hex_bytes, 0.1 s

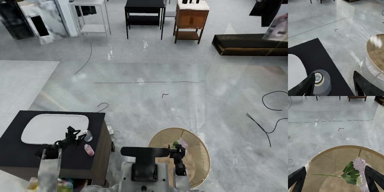R 249 1174 496, 1 35 94, 100 2 -2, 89. L -430 965 500, 49 42 77, 85 0 -53, 58. Camera 1464, 0 75 66, 100 0 0

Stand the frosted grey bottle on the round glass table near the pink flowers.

8008008008008008000247DE7BC7D37D67DA8195E1
